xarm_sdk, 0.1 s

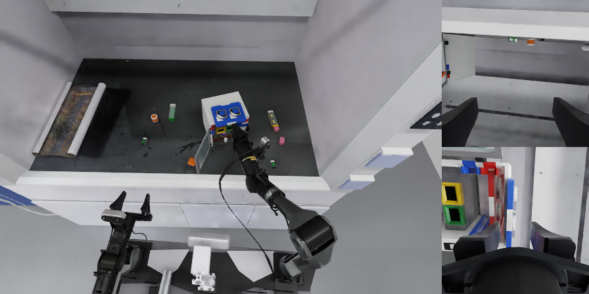R 434 -68 190, 93 36 0, -2 5 100, 40. L 187 283 90, 99 -8 -7, 7 100 -7, 86. Camera -86 -37 940, 51 2 -86, 6 -100 1
right.set_servo_cartesian([434.5, -67.6, 189.6, 90.0, 2.9, 111.4])
right.set_gripper_position(401)
left.set_servo_cartesian([186.6, 282.5, 90.1, -138.6, 84.3, -142.9])
left.set_gripper_position(850)

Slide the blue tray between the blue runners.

right.set_servo_cartesian([440.3, -66.3, 177.7, 89.7, 0.0, 110.4])
right.set_gripper_position(392)
left.set_servo_cartesian([186.7, 282.4, 90.0, -138.2, 84.2, -142.5])
